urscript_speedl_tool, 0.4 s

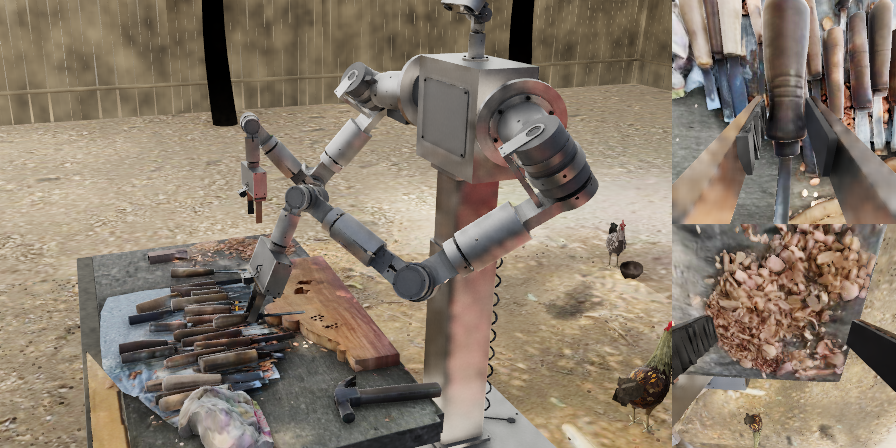R -271 789 2248, 0 100 -3, -36 2 93, 96. L -200 774 1507, -38 92 -13, -31 0 95, 27. Camera 908, 0 34 94, 100 0 0

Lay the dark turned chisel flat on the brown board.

speedl(in_tool([0.000, 0.000, 0.000, 0.00, 0.00, 0.00]), a=5) # right
rq_move(0) # right
speedl(in_tool([-0.142, 0.111, 0.008, 0.04, 0.00, 0.01]), a=5) # left
rq_move(255) # left
